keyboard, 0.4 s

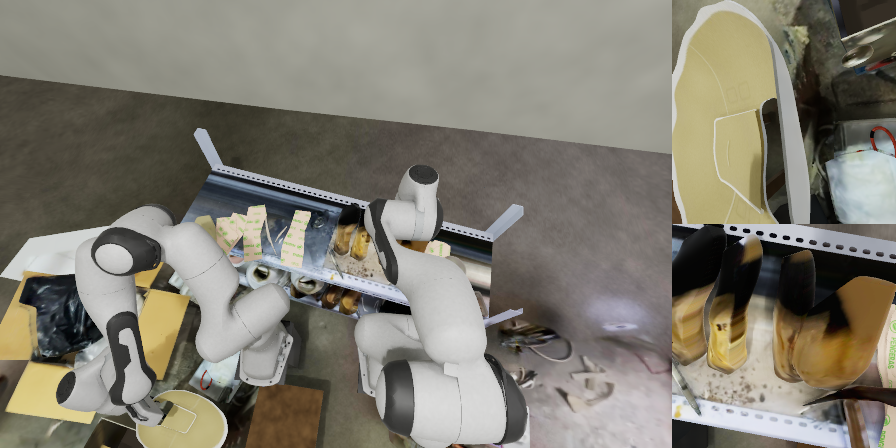R 220 864 445, 1 100 2, 100 -1 -8, 77. L -545 1115 -50, 33 93 -16, -79 36 49, 9. Camera 1527, 2 89 46, 100 -2 0

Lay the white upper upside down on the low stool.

L> d44 f25 s21 k6 q8 l10 x4
